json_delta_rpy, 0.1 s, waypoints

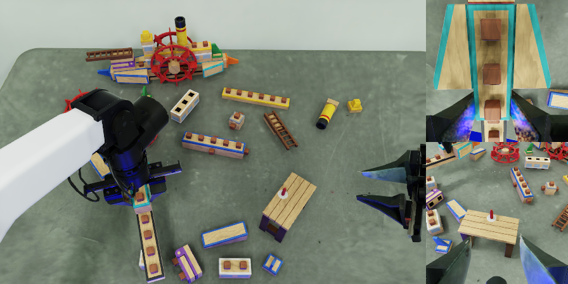R 277 -271 205, 35 79 -50, 91 -41 0, 45. L 287 130 123, -3 0 -100, 28 -96 -1, 31. Camera 5 -8 708, 58 0 -81, 1 -100 0

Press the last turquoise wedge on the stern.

{"right": {"position": {"x": -0.9, "y": -0.8, "z": 0.4}, "rotation": {"roll": 0.0, "pitch": 0.6, "yaw": 0.5}, "grip": 0.53}, "left": {"position": {"x": -4.5, "y": 6.0, "z": -7.1}, "rotation": {"roll": -0.4, "pitch": -1.4, "yaw": -12.0}, "grip": 0.00}}
